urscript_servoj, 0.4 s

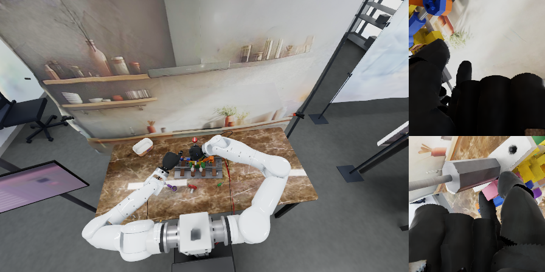R joints 5 -47 -6 -99 -76 -39 -12, 490 -19 316, 31 -5 -95, -10 -100 2, 17, tips 13 -128 205, 18 -156 187, -24 -127 100, -12 -128 91, 9 -120 81. L joints 68 -30 -46 -125 62 19 3, 467 92 328, 54 -46 -70, 70 -21 68, 24, tips -23 127 202, -13 153 193, -28 125 101, -16 123 93, 2 118 87. Camera -116 -40 1262, 62 -4 -79, -9 -100 -2
servoj([0.0823, -0.8220, -0.1094, -1.7270, -1.3253, -0.6812, -0.2106]) # right
rq_move(209) # right
set_thumb([0.013, -0.128, 0.205]) # right
set_index([0.018, -0.156, 0.187]) # right
set_middle([-0.024, -0.127, 0.100]) # right
set_ring([-0.012, -0.128, 0.091]) # right
set_little([0.009, -0.120, 0.081]) # right
servoj([1.1940, -0.5224, -0.8022, -2.1832, 1.0873, 0.3301, 0.0462]) # left
rq_move(193) # left
set_thumb([-0.023, 0.127, 0.202]) # left
set_index([-0.013, 0.153, 0.193]) # left
set_middle([-0.028, 0.125, 0.101]) # left
set_ring([-0.016, 0.123, 0.093]) # left
set_little([0.002, 0.118, 0.087]) # left

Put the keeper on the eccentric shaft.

servoj([0.0716, -0.8257, -0.1079, -1.6975, -1.3207, -0.6770, -0.2608]) # right
rq_move(255) # right
rq_move(187) # left
set_index([-0.012, 0.153, 0.193]) # left
